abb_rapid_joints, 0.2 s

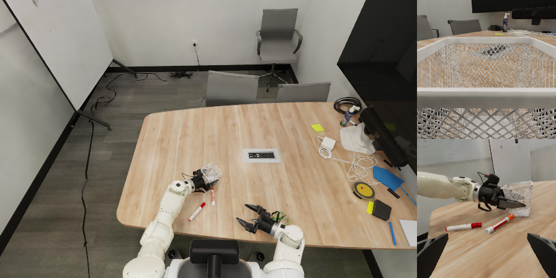R joints -100 -88 116 -93 1 5 84, 362 -147 98, 50 86 -12, 83 -52 -19, 89. L joints 50 -80 -60 -34 -16 -9 -42, 613 18 46, 57 -77 -29, -81 -59 0, 84. Camera -84 2 1196, 66 3 -75, 3 -100 -2
T_ROB_R: MoveAbsJ [-99.8,-88.2,116.1,-93.0,0.7,4.6,84.3], vmax, fine, tool0;
T_ROB_R: g_MoveTo 89.4;
T_ROB_L: MoveAbsJ [50.3,-79.7,-59.7,-33.6,-15.7,-9.4,-41.6], vmax, fine, tool0;
T_ROB_L: g_MoveTo 84.4;

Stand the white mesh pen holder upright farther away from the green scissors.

T_ROB_L: MoveAbsJ [52.2,-77.5,-60.3,-40.0,-16.2,-5.9,-41.3], vmax, fine, tool0;
T_ROB_L: g_MoveTo 73.3;
